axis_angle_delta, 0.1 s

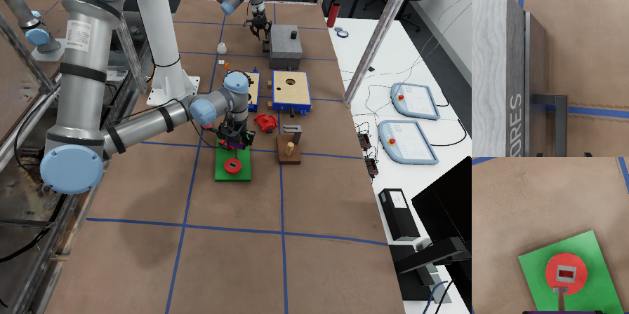R 392 -522 186, 0 0 -100, -96 26 0, 65. L 503 420 116, 24 0 -97, -97 -2 -24, 42. Camera 421 -1147 986, -3 58 -82, 100 6 1

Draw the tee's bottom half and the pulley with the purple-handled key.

right position: 2.9 1.7 -1.4; rotation: 0.00 0.00 1.00 16.4; gripper: 2.4
left position: 0.0 0.0 0.0; gripper: 4.2
